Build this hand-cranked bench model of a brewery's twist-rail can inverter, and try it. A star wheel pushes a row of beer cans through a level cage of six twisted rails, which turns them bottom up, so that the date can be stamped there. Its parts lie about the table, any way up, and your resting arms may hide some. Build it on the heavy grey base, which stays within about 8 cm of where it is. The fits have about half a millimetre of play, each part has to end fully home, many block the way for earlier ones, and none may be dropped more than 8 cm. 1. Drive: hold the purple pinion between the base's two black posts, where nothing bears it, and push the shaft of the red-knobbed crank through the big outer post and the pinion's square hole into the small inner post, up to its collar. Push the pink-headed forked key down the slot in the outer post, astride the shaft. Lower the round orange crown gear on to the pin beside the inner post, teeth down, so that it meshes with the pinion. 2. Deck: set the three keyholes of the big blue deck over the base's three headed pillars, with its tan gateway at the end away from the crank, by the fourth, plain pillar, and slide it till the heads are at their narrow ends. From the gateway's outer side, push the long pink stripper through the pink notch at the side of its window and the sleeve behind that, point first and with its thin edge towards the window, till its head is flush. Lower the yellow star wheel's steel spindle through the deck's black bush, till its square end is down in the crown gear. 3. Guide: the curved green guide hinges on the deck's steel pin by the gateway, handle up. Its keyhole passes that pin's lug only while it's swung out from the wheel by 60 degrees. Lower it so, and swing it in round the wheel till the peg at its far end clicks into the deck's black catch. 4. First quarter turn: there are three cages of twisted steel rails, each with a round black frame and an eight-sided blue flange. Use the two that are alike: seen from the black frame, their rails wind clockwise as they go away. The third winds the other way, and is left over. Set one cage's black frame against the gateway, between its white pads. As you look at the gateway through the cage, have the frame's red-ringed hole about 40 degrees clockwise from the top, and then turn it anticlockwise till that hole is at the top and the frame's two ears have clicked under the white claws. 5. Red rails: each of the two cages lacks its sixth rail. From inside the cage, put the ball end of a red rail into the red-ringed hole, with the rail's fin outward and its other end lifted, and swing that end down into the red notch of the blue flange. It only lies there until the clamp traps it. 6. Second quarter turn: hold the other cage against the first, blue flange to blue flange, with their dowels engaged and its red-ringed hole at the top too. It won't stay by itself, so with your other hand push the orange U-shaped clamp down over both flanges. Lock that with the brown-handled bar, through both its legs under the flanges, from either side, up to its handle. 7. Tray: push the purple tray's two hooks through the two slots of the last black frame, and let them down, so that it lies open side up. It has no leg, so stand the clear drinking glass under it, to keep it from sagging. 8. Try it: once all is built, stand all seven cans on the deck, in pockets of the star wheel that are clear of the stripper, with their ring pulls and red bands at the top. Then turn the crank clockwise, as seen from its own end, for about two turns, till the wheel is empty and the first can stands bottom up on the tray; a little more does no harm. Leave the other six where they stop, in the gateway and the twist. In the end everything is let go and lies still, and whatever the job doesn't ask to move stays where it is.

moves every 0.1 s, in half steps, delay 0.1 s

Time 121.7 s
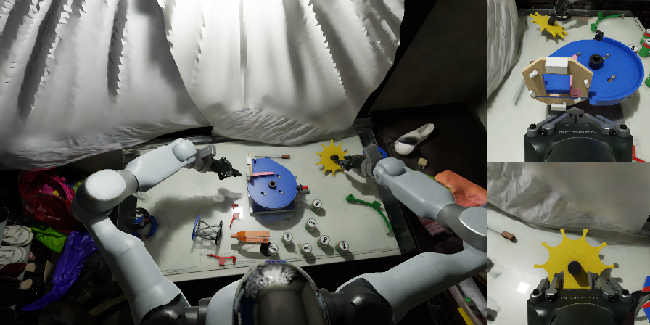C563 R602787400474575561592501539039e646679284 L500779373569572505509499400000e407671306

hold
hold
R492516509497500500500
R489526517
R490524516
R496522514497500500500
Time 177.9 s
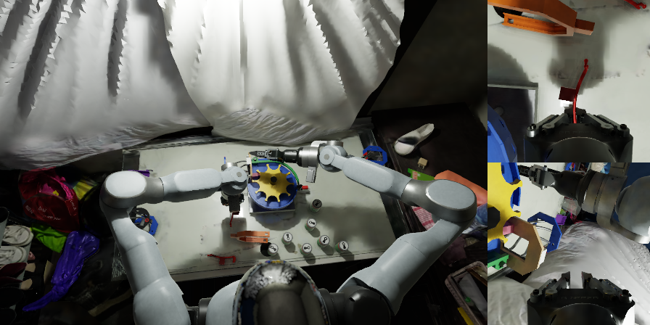C563 R505745376406529520466411468018e633680303 L487801346500600505402501480006e413683312

L480454517502466487495e448502466
L477456517502466487495e448504463
L479458512500464487495
L480454514501466489495
L479452518502466487495
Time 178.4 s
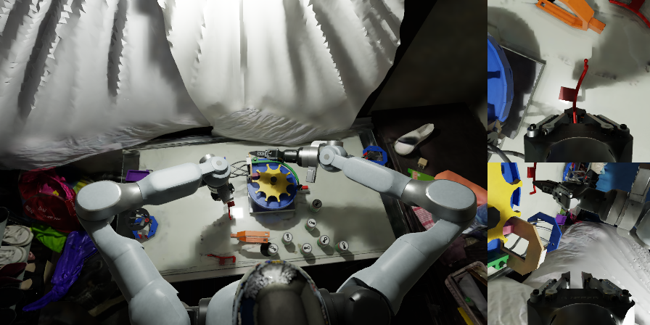C563 R505745376406529520466411468018e633680304 L482791350508599507412510453006e402682304

R479514484496494501500 L480460514501470489495
R457528468494490500500 L483466511502474490495
R447534459494488500500 L488470510502476493495
R447534459492486499500 L488470510501476492495
R445534457489486499500 L486468512501476492495
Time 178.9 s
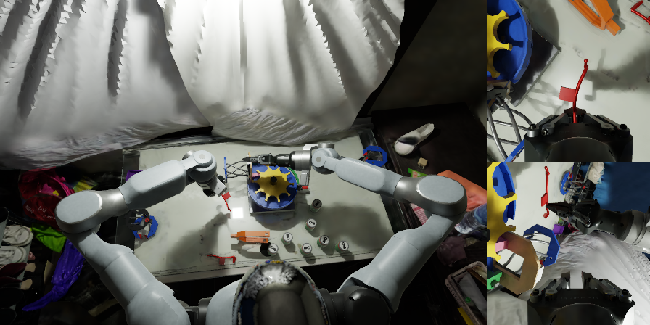C563 R496751369405530511469410469018e627681309 L477781353515598511430518431006e393681295

R446532461490486501500 L485468513501476492495
R446532461490486501500 L486468512501478492495
R448534463490486498500 L486468512504478492495
R452530465492488499500 L488470510502478493495
R469518479496492501500 L494480505500486494495
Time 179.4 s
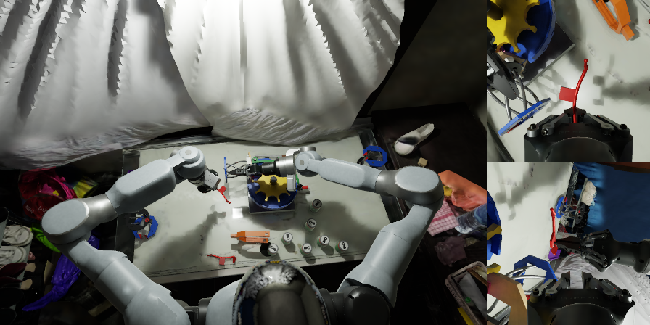C563 R483759359405530497472408473018e619684316 L473774356519597515448523418006e388681289

R489508491 L489476509502484493495e485510482
L486470512501478492495
L486472509501478492495
Re493488504 L494484505500488497495
Re493486504 L495486504500490497495
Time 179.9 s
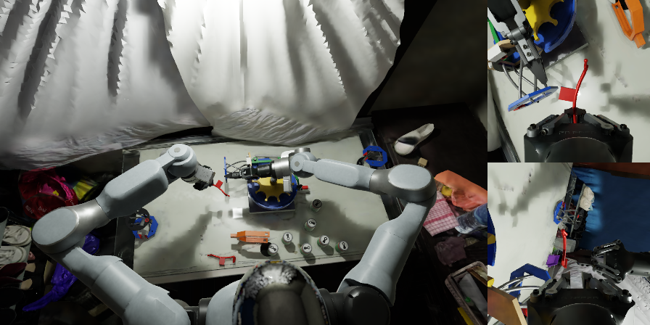C563 R482759358405530495473408474018e617685318 L469768358521596519462526411006e385682285

L497484505500490494495
L492484506502490496495
L494486505500490497495
L498486504500492497495
L495486507502492496495
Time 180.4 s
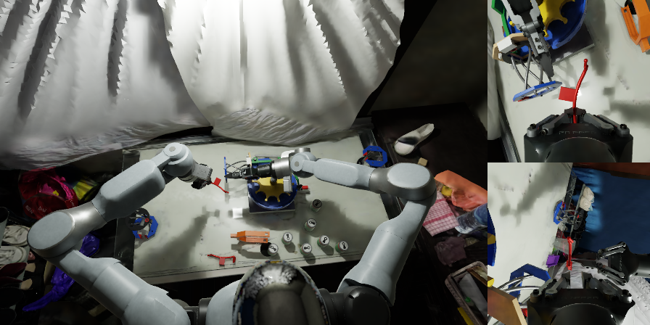C563 R482760358405530495472408474018e616684319 L468766359522595521471527408006e384682283

L495486507502490496495
L497490503500492497495
L501492502
L501496502
hold
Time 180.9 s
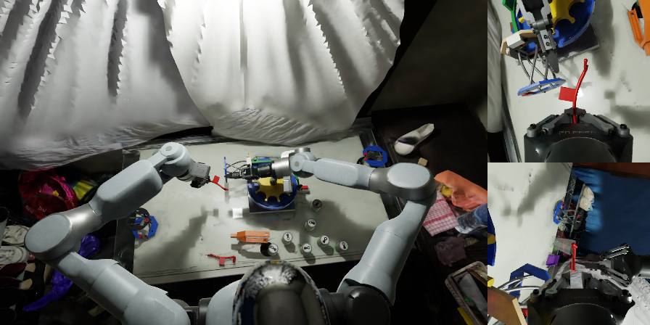C563 R482760358405530495472408474018e615684319 L467764360523595522476528407006e383682282

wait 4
R482508500497500500500
R467514501494500500500
R470516499
R477512501
R479508502
R480506501
